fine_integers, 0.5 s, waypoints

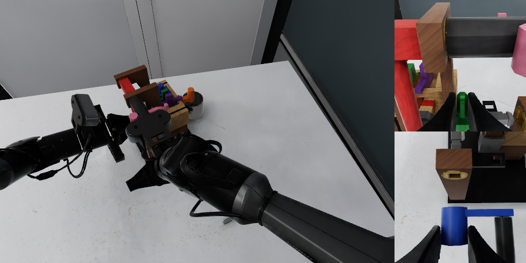R 330 -23 182, 46 18 -87, 37 -93 0, 22. L 451 31 192, 36 -92 -17, -93 -36 -1, 10. Camera 81 -54 646, 57 -9 -81, -16 -99 0
33011,-2338,18231,-28972,-5518,-7658,2156,45107,3128,19162,16225,-11141,13774,980

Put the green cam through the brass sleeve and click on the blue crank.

33012,-2337,18222,-28991,-5522,-7632,0,44700,3137,19311,16174,-11146,13779,0
